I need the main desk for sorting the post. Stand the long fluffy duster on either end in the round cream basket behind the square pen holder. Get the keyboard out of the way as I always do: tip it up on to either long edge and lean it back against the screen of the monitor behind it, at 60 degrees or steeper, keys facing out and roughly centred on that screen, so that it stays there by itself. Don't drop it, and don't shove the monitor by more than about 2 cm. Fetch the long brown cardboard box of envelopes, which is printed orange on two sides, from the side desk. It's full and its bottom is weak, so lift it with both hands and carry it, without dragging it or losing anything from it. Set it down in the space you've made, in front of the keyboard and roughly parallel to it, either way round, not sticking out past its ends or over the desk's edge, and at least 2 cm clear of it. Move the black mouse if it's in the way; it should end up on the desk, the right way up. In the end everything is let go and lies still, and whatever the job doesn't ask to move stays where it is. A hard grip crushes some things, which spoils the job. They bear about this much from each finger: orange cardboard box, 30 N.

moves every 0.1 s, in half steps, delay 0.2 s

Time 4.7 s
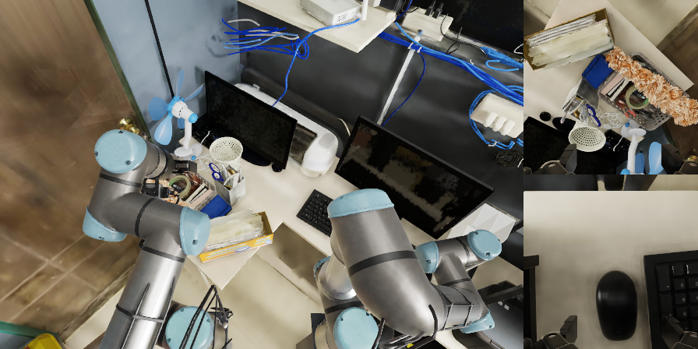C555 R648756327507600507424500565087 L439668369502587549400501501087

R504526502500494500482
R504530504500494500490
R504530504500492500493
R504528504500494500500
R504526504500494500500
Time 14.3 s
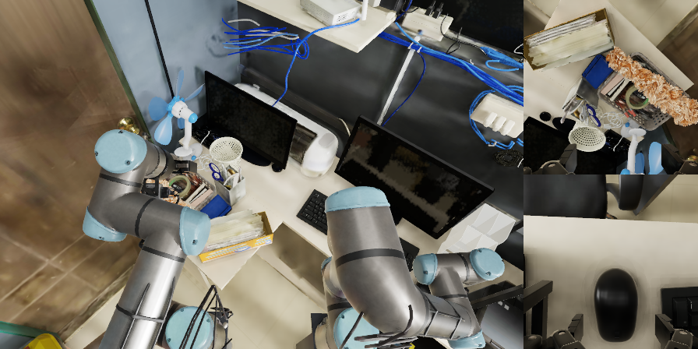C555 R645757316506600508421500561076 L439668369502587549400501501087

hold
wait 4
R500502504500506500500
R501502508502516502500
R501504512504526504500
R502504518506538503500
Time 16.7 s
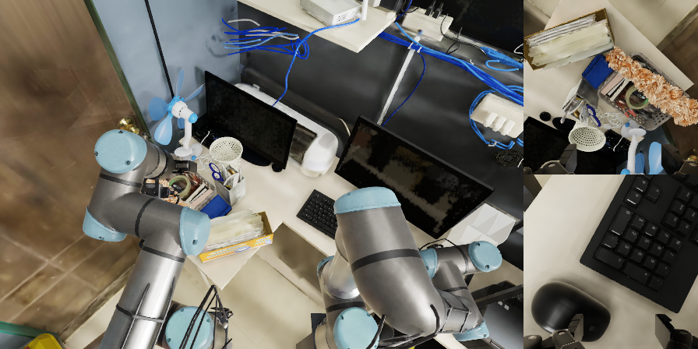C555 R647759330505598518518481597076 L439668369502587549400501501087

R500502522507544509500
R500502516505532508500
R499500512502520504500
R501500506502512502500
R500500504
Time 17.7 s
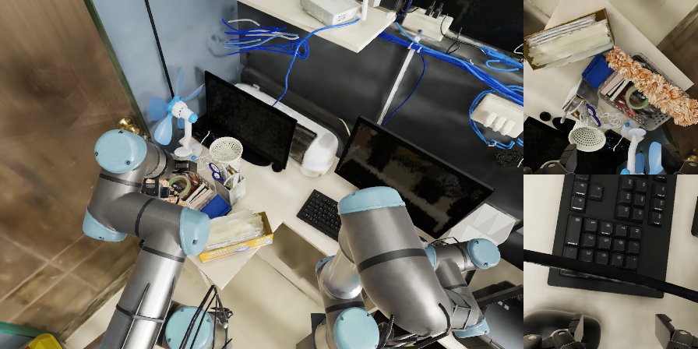C555 R647759334505598521544479587076 L439668369502587549400501501087

L484524546474484496500
L474540565463476493500
L464556582455470490500
L449576599447462487500
L432596611440456484500
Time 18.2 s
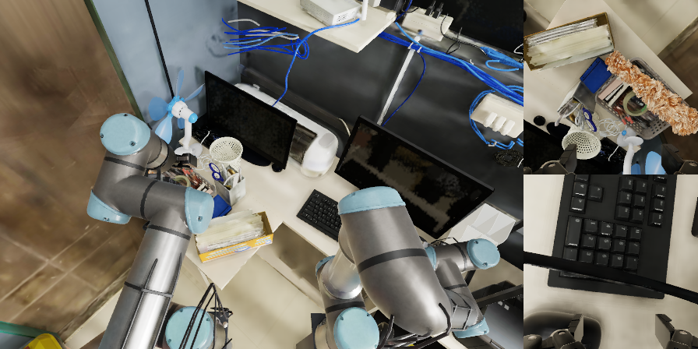C555 R647759334505598521544479587076 L437671375500592538400503493087

L415618619434450480500
L397638620431446476500
L380658616429442473500
L368676607429440469500
L358688592430438466500
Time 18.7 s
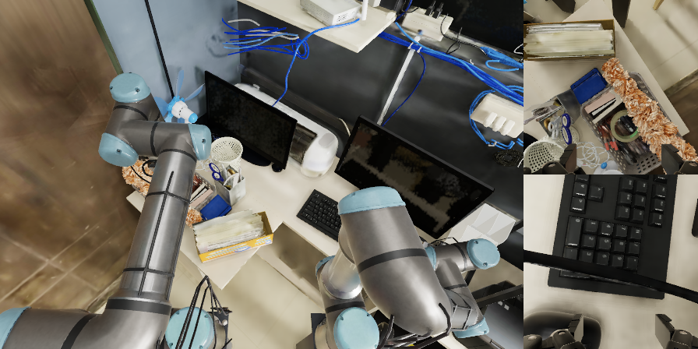C555 R647759334505598521544479587076 L425687392504600506405505468087

L388648565449452475500
L386652551451454475500
L389652539456456476500
L388656531458456476500
L394652522460458476500
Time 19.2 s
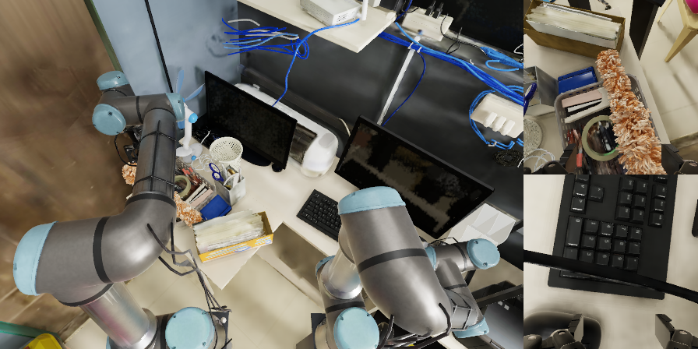C555 R647759334505598521544479587076 L407711404520596479419504442087

L407632513466464479500
L430602507474472484500
L454568502483482490500
L472540501489488493500
L486520501496494496500
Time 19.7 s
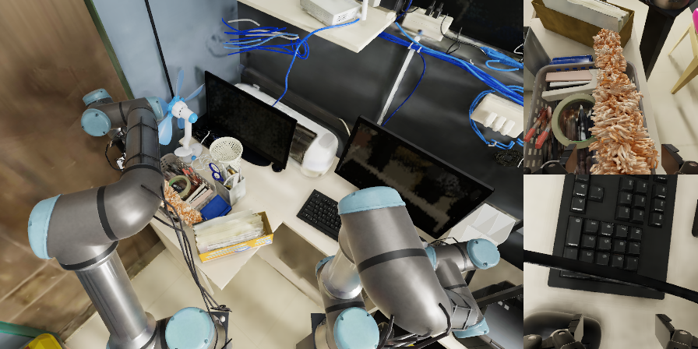C555 R647759334505598521544479587076 L393731407535588468431500427087

L492510501
L496506500
hold
hold
hold
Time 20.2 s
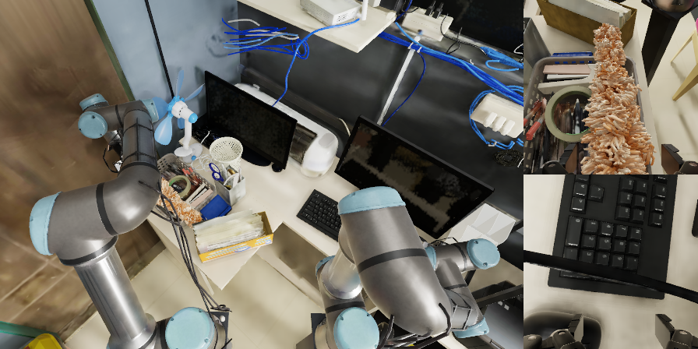C555 R647759334505598521544479587076 L392733407537587467433500425087

hold
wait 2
R500500500500500500460 L506508495
R500500500500500500460 L509518493
R500500500500500500460 L511524491
L513526489
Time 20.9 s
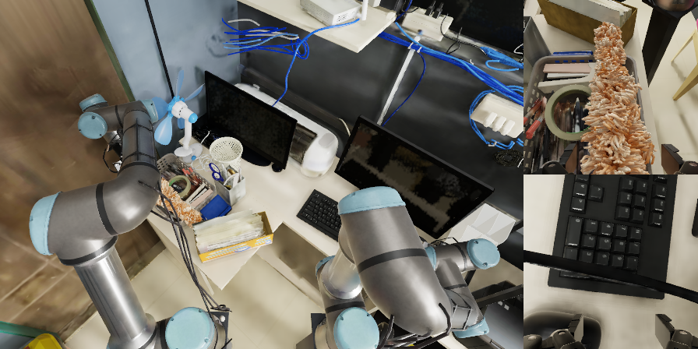C555 R647759334505598521544479587076 L391734406537587467433500425087

R500500500500500500460 L513524489
R500500500500500500460 L513524491
R500500500500500500463 L511520491
R500500500500500500463 L511518493
R500500500500500500472 L509516493
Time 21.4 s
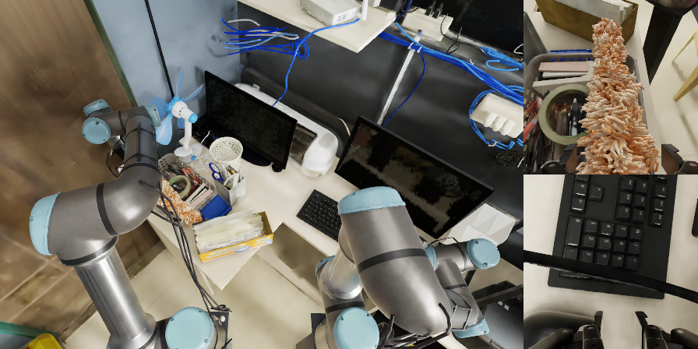C555 R647759334505598521544479587028 L393739405537587467433500425087

R500500500500500500486 L509514493
L507514493500498500500
L508512495
L508510495
L508510495
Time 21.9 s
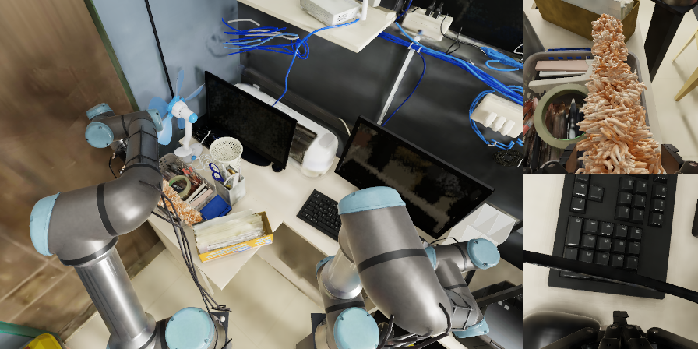C555 R647759334505598521544479587000 L394742404537587467434500425087

L506508495
L506508495
L506506495
L506504497
L506504497
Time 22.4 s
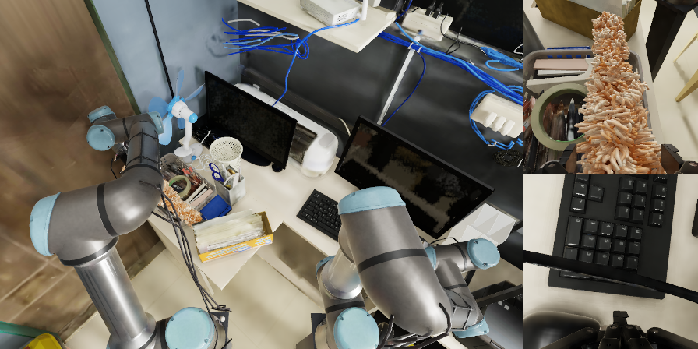C555 R647759334505598521544479587000 L395743403538587467434500425087

L504504498
L504504498
L504504498
L504504498
L504504498
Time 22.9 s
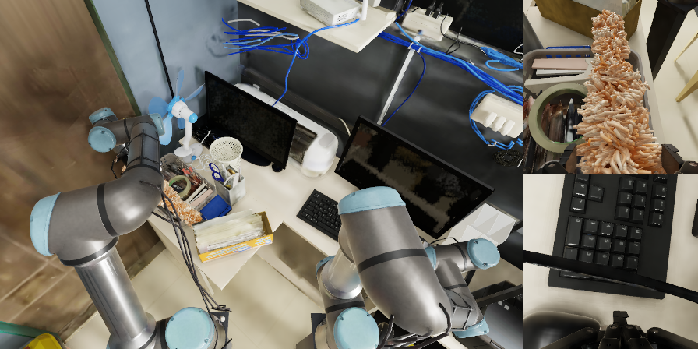C555 R647759334505598521544479587000 L396745403538587467434500425087

L504504498
L504504498
L504502498
L504500498500500500460
L504498498500500500460
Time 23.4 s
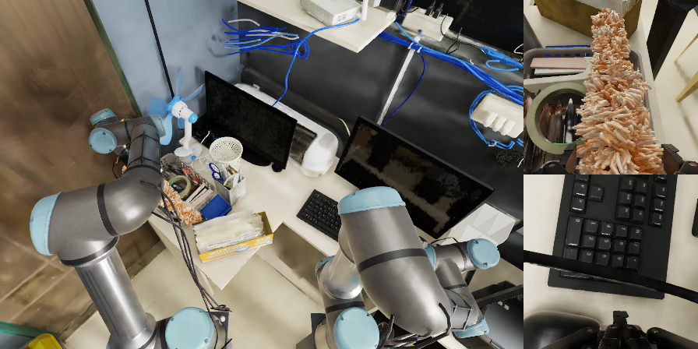C555 R647759334505598521544479587000 L396746403538587467434500425087

L502498500500500500460
hold
L502498500500500500460
L502498500500500500460
L502498500500500500460
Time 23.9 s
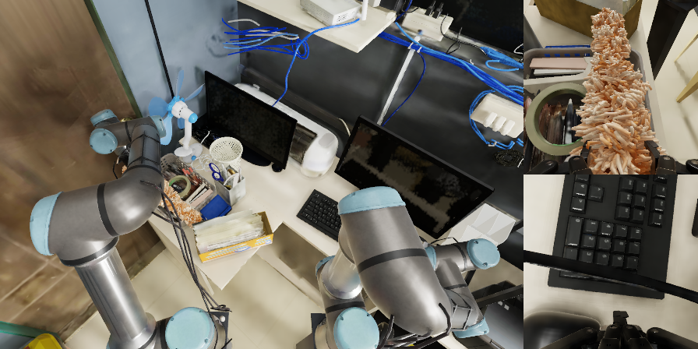C555 R647759334505598521544479587000 L396746402538586467434500425047

L500498500500500500460
L500500500500500500460
L500500500500500500460
L500500500500500500460
hold
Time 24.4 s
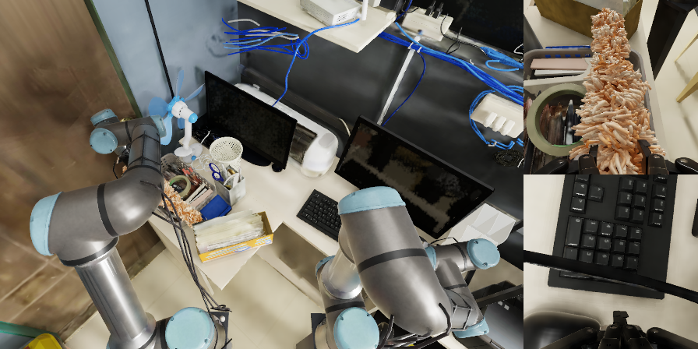C555 R647759334505598521544479587000 L396746402538587467434500425043

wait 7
L498454504502500502490
L497406506
L512366503509502507490
L528338497515504511490
L553332487524508516490
L547370487519506514490
L562374478524508516490
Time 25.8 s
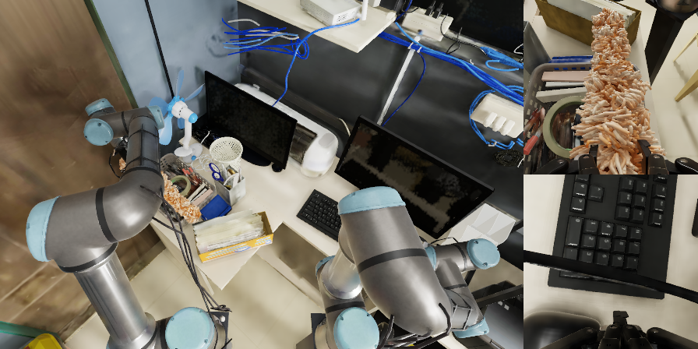C555 R647759334505598521544479587000 L398729403535589470433501425043

L573374481526508518490
L587364484530510521490
L600356498537510525490
L610354512539512526490
L586388512532510521490
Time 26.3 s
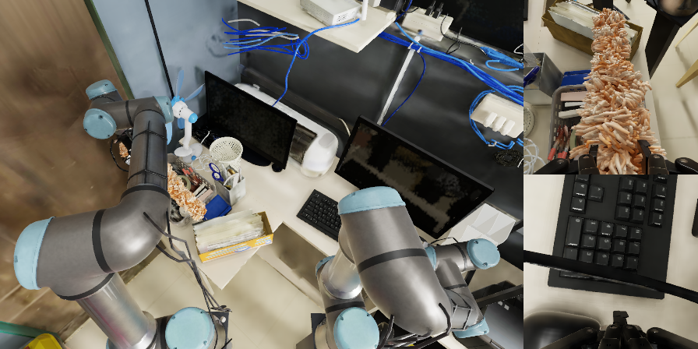C555 R647759334505598521544479587000 L409709400525595482430505429043

L589394530532510521490
L593396545534510523490
L603392569539512526490
L611388586543512530490
L587412572536510523490
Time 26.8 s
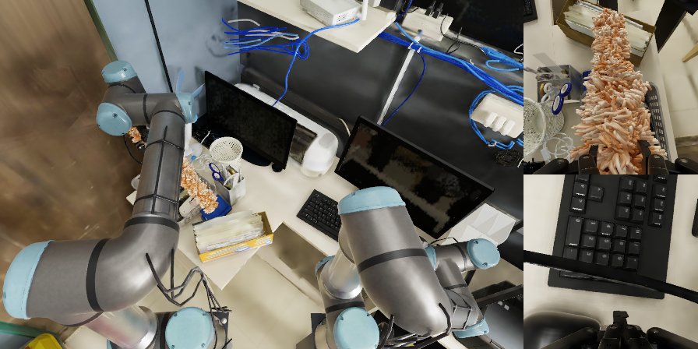C555 R647759334505598521544479587000 L424691405512599498425508434043

L586412576538510524490
L586414578541512526490
L586412580547514530490
L586412582551516533490
L578416577554516535490
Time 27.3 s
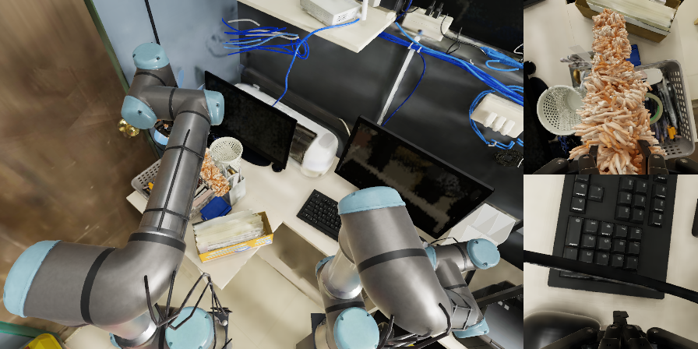C555 R647759334505598521544479587000 L438678416499598518420510441043

L571424572554516537490
L565428566554516537490
L560432563554516537490
L556434559556516537490
L556436557556516537490
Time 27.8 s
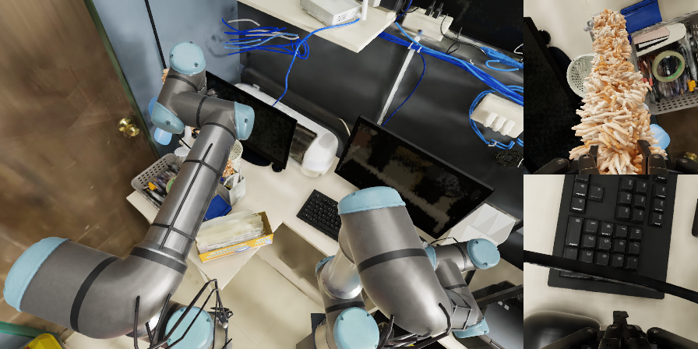C555 R647759334505598521544479587000 L449666428484588545413509451043

L553436555556516537490
L555436555554516537490
L555436555554516537490
L555436555554516537490
L540450540541512528490
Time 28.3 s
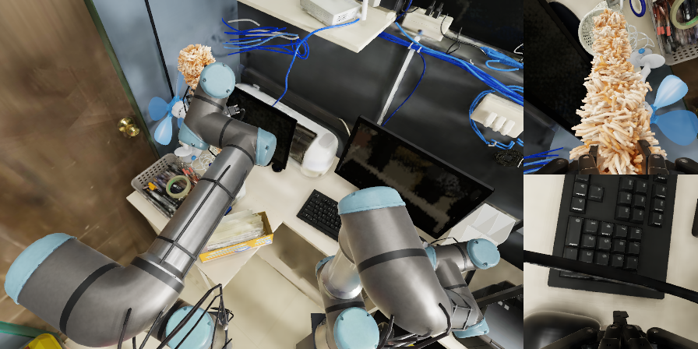C555 R647759334505598521544479587000 L457657437474567570408505461043

L529468527528508519490
L515484515515504511490
L507494507509502505490
L502500504
L502502504
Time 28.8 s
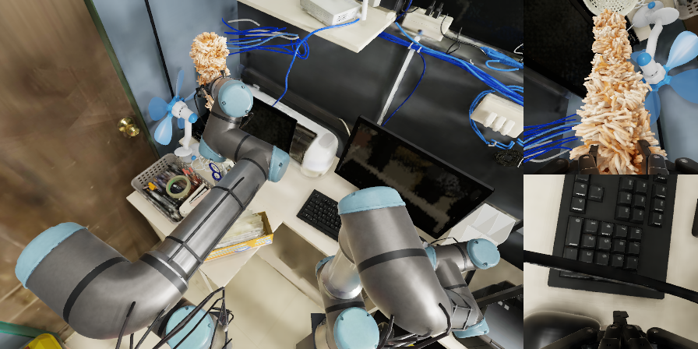C555 R647759334505598521544479587000 L462650441471551581406500466043

hold
hold
hold
hold
hold
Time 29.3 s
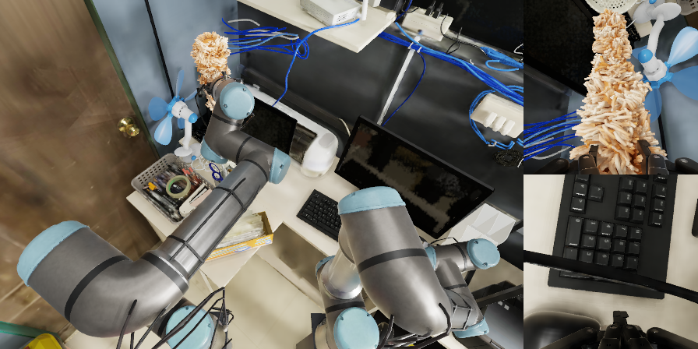C555 R647759334505598521544479587000 L462650442471549582406500467043

hold
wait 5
L501532510496500498490
L501618534490500497490
L497730557481500494490
L497718553482500496490
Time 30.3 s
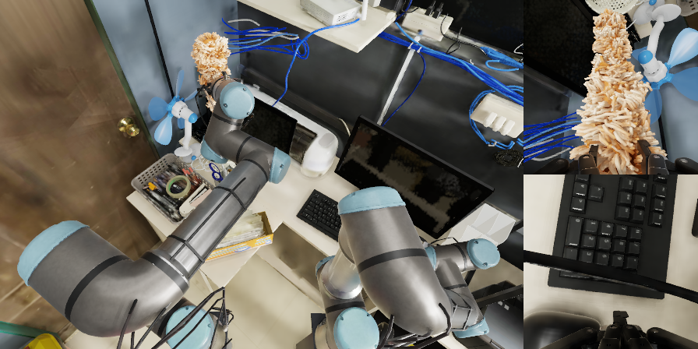C555 R647759334505598521544479587000 L462652442471550581406500467043

L485788552477500492490
L485722534481500494490
L476750524479500492490
L473720513481500494490
L478668506485500495490
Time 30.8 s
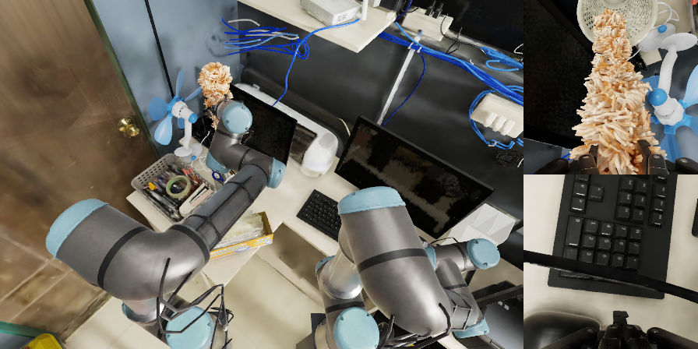C555 R647759334505598521544479587000 L461688450473559576406500467043

L484612502492500497490
L490564499
L496532498
L498518498
L498510500
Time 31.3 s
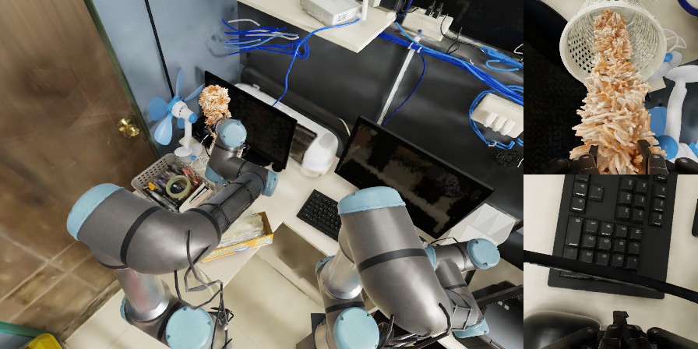C555 R647759334505598521544479587000 L459707451475564572406500467043

L500506500
hold
hold
hold
L500500500
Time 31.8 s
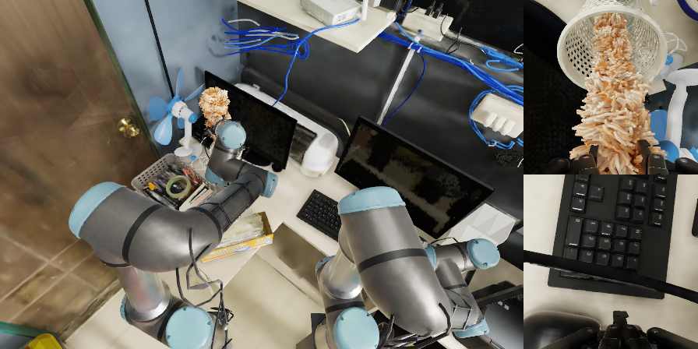C555 R647759334505598521544479587000 L459709451475564572406500467043

L500502500
L500504500
L500506500
L500506500
L500506500
L500506500
L500506500
L500508500
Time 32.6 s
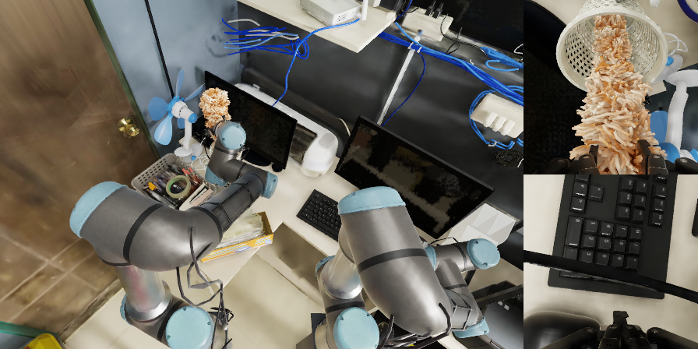C555 R647759334505598521544479587000 L459710451475564572406500467043

L500506500
L500506500
L500506500
L500508500
L500508500
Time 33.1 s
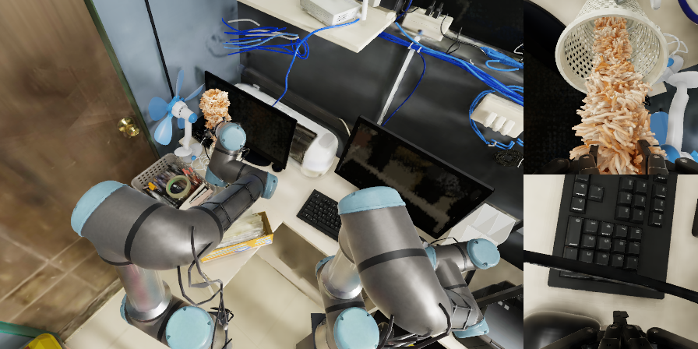C555 R647759334505598521544479587000 L459711451475564572406500467043

L500508500
L500506500
L500506500
L500508500
L500508500
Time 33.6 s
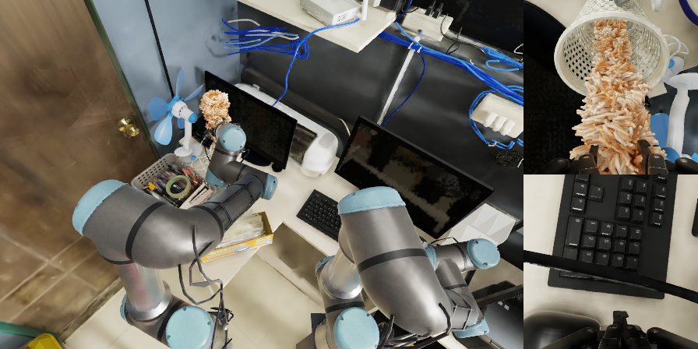C555 R647759334505598521544479587000 L459712451475564572406500467043

L500506500
L500506500
L500508500
L500508500
L500508500
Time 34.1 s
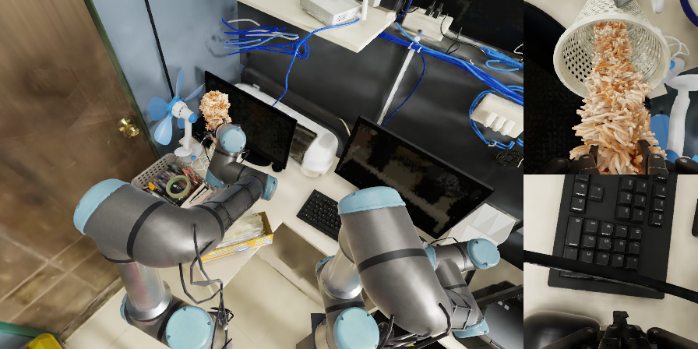C555 R647759334505598521544479587000 L459713451475564572406500467043

L500508500
L500500500
hold
hold
L500496500
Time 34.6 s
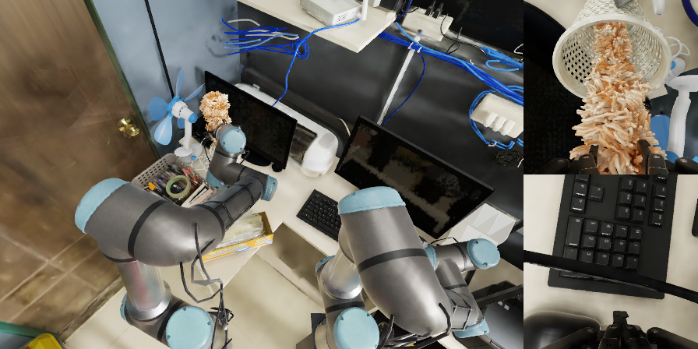C555 R647759334505598521544479587000 L459714451475564572406500467043

L500494500
L500492500
L500490500
L502488502
L502490502
L502490502502500500540
L502492502502500500540
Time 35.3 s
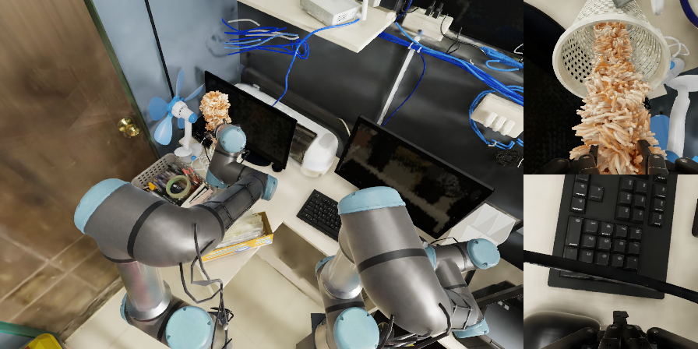C555 R647759334505598521544479587000 L459713451474564572406500467043

L502492502502500500540
L500492502502500500540
L500494500500500500537
L500494500500500500522
L500496500500500500507
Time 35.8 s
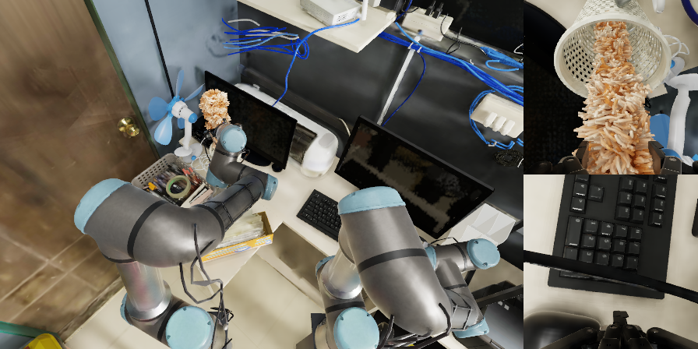C555 R647759334505598521544479587000 L459713451474564572406500467080

L500500500500500500505
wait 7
L511476469
L522448438498500498500
L533420408494500497488
L540400392489500495488
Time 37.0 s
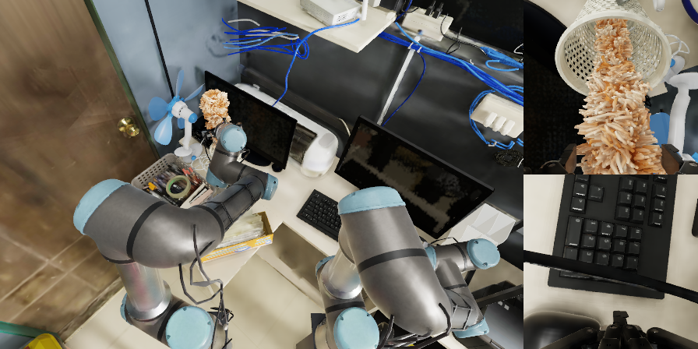C555 R647759334505598521544479587000 L460711450474564572406500467088

L543394383483500494470
L547392381477500492470
L545394385473500491462
L548394389469500489463
L546398393467500487460
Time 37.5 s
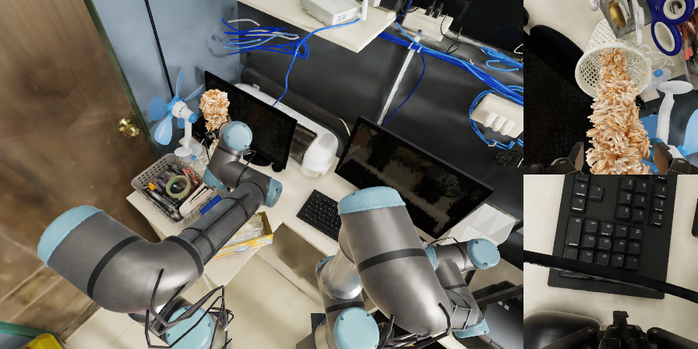C555 R647759334505598521544479587000 L466697434476570567406500467061

L544400395467500487462
L544400395467500487460
L544400397467500487462
L533422421475500490476
L521446446483500494481
